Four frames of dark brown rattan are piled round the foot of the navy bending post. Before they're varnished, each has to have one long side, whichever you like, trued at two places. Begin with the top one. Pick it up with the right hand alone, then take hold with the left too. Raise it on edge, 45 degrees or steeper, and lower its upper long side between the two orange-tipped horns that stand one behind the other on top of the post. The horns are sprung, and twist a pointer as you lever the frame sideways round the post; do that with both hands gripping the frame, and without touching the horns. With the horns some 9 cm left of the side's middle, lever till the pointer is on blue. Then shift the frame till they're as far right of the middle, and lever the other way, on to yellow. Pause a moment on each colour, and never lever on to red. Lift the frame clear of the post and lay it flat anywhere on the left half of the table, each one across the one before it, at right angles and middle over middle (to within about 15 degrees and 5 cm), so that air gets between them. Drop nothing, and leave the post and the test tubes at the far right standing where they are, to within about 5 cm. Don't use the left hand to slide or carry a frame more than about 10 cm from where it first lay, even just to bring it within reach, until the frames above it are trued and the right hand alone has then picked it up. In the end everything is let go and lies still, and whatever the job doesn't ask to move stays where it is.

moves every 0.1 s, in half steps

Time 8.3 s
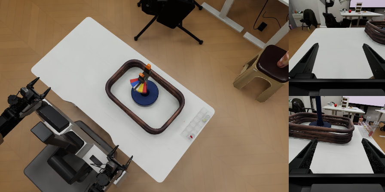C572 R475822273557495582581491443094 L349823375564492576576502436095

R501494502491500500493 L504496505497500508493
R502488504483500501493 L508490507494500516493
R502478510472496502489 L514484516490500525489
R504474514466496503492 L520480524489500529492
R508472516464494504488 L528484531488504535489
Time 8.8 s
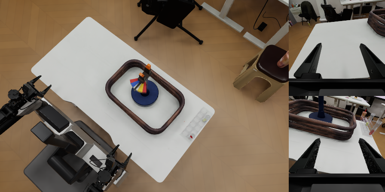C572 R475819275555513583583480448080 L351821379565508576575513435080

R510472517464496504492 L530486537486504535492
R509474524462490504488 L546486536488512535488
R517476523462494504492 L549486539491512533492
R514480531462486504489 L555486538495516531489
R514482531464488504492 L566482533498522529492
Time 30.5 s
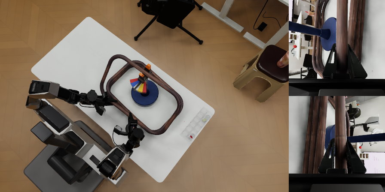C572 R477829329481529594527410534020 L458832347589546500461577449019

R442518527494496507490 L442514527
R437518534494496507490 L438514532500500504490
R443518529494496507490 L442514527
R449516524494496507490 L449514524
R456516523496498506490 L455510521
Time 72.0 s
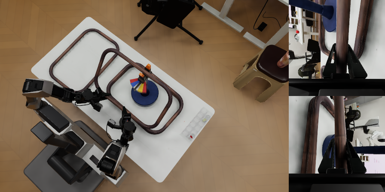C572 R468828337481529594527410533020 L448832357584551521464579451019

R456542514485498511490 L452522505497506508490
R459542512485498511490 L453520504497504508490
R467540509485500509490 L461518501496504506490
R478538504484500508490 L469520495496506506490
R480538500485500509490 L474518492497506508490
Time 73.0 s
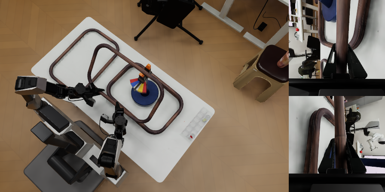C572 R458828345479529594528410534020 L438832364583551522464579451019

R489538494484500508490 L482520486497506508490
R494538492484500508490 L488518484496506506490
R497538488484502508490 L489518481496506506490
R499538487486502507490 L491520480496506506490
R499538487486502507490 L491518480496506506490
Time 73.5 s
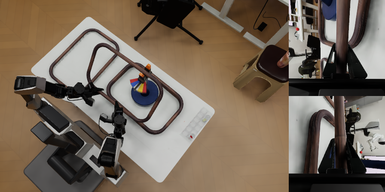C572 R457829345479529593528410534020 L437832365583551522464579451019

R499538487486502507490 L491520480497506508490
R499534489487502506490 L495514485498504505490
R500526491488500503490 L499508487
R502520495492500502490 L499502489
R503512496 L501498493
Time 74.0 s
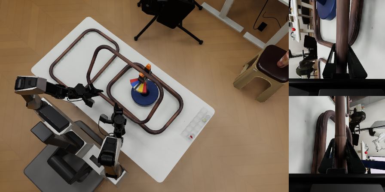C572 R456832344477533592531413539020 L435835363581555520461577450019

R504504498 L500498496
R504504498 L500496496
R503504501 L500496496
R503502501 L501496497
L501498497
L501498497
L501496497
hold
R508500485500492500490 L502496477499492498490
R514498473499482498490 L502496457499484498490
R523496460499476498490 L509496438500478500490
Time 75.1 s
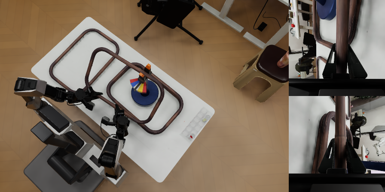C572 R457832340469534589527413542020 L435835358580555526465577447019

R532496456500476500490 L515496433500474500490
R538496458502474499490 L523498432502472499490
R541496461502474499490 L527498434502472499490
R542496467500476500490 L529498440502474499490
R540494472500478500490 L530498446502474499490
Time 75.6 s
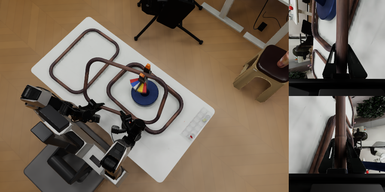C572 R465832330448534579516413547020 L439835342571555544478577440019

R536494478503482501490 L528498456502478499490
R533494485503486501490 L529498462502482499490
R522494494501492502490 L519498480502488499490
R520494495500492500490 L519498484504490498490
R519492493502490499490 L516496483502488499490
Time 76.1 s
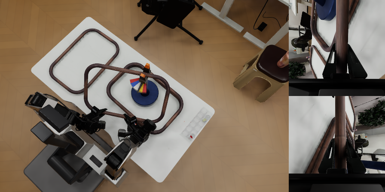C572 R470832326440534572510414550020 L444835334565555553486577438019

R516492497503492501490 L516496486502490499490
R515492499503494501490 L515496491504492498490
R515492499504494500490 L514496491504492498490
R513494500504494500490 L514498491504492498490
R512492501504496500490 L513498494504494498490
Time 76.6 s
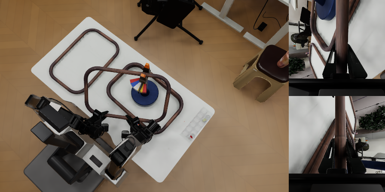C572 R473832324436534568507414550020 L446835331561555557489577437019

R512492501504496503490 L513496494502494499490
R513492500504494503490 L512496492502494499490
R512492501505494502490 L511496495504494498490
R507492506 L509496500
R503492507 L505496502
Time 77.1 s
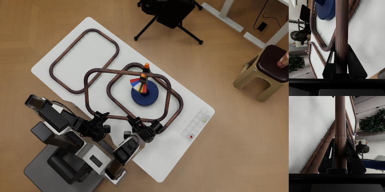C572 R475833323433535566506414551020 L447835329559555559491577437019

R503490505 L504496505
R503490505 L504494505
R503490505 L504494505
R503490505 L504494505
R503490505 L502496504
R501490506 L502496504
R501490506 L502496504
R501490506 L502496504
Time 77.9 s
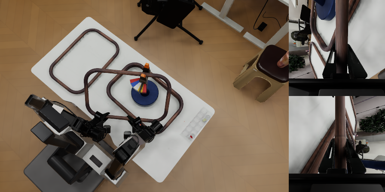C572 R475833323433535566506414551020 L448835329559555559491577437019

R501490506 L502496504
R501490506 L502496504
R501490506 L502496504
R501490506 L501496502
R501490506 L501496502
R500490504 L501496502
R501490506 L501496502
R495490509505504502490 L495496509499504498490
R488490512505508502490 L490496516499508498490
R478486515506512499490 L481494525497512499490
R475486516506514499490 L479492530497514499490
